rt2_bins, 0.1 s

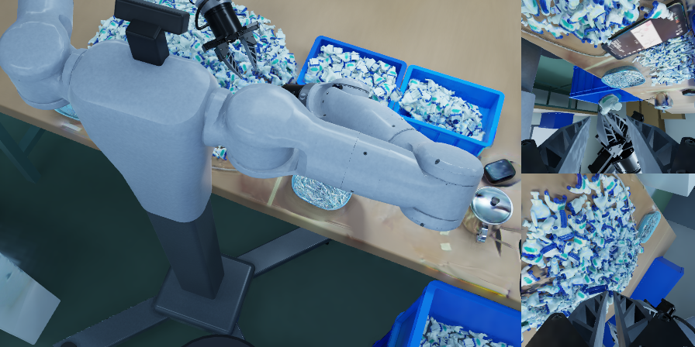R 257 -100 165, 22 83 -52, -38 56 73, 5. L 301 -60 183, -58 -65 -48, 77 -64 -5, 37. Camera -440 -345 1225, 43 15 -89, 33 -95 0

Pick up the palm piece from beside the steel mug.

0 125 126 131 136 115 142 255 125 128 130 137 146 140 137
